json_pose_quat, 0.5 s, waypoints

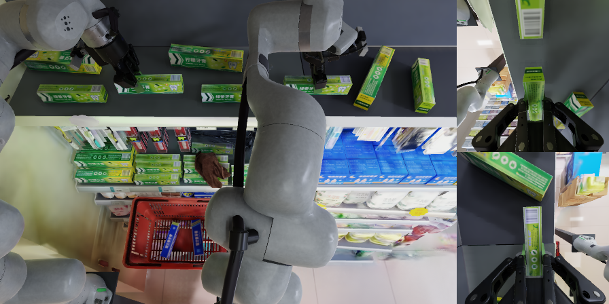R 494 -475 550, 1 -26 -97, -100 0 -1, 32. L 497 32 550, 0 -26 -96, 100 1 0, 30. Camera -105 -222 1175, 51 0 -86, 0 -100 0
{"right": {"position": [0.494, -0.475, 0.550], "rotation": [0.088, 0.702, -0.700, 0.095], "gripper": 0.032}, "left": {"position": [0.497, 0.032, 0.550], "rotation": [0.095, 0.699, 0.703, -0.093], "gripper": 0.030}}

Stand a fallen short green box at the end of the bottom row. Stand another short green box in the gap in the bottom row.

{"right": {"position": [0.496, -0.478, 0.524], "rotation": [0.097, 0.703, -0.699, 0.091], "gripper": 0.000}, "left": {"position": [0.497, 0.030, 0.527], "rotation": [0.094, 0.699, 0.703, -0.093], "gripper": 0.000}}
